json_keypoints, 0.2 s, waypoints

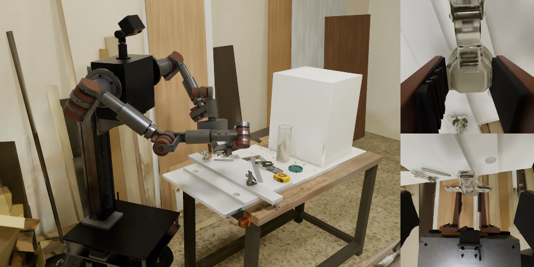R 484 -49 219, -47 61 -64, -77 -63 -4, 72. L 417 27 175, 10 -10 -99, -77 -64 -1, 30. Camera 941 -1617 887, -32 88 -34, 94 34 0
{"right": {"points": [540.6, -121.8, 295.2, 519.6, -19.6, 220.2, 448.8, -77.7, 216.9]}, "left": {"points": [404.8, 39.1, 293.6, 397.4, 11.5, 174.4, 435.6, 43.4, 175.1]}}

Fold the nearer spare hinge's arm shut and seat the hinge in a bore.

{"right": {"points": [540.6, -121.7, 295.2, 519.8, -19.4, 220.1, 448.7, -77.7, 216.8]}, "left": {"points": [402.5, 37.4, 295.2, 397.7, 11.7, 176.0, 431.8, 39.6, 176.8]}}
